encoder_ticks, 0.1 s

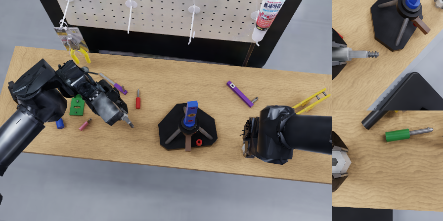R joints -113 -25 154 -99 114 -28 -21, 430 -232 146, 0 0 -100, -100 0 0, 32. L joints -46 43 -49 -88 -13 -12 -82, 470 167 243, -4 -40 -92, -74 63 -24, 20. Camera 136 -7 1164, 36 4 -93, 11 -99 0
767,1766,3800,927,3346,1729,1804,32,1520,2542,1494,1047,1902,1908,1115,20

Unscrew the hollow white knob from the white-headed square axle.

766,1767,3801,927,3351,1734,1803,45,1520,2542,1494,1047,1902,1908,1115,0
